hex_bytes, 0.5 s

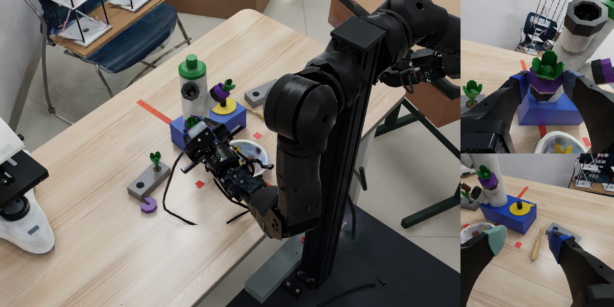R 189 916 1081, -89 30 34, 36 1 93, 49. L -82 965 953, -52 -2 85, 79 -40 47, 38. Camera 1126, 0 74 67, 100 0 0

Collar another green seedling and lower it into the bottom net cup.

80080080080080080080F7BB7E583B7DB8197E7FFF
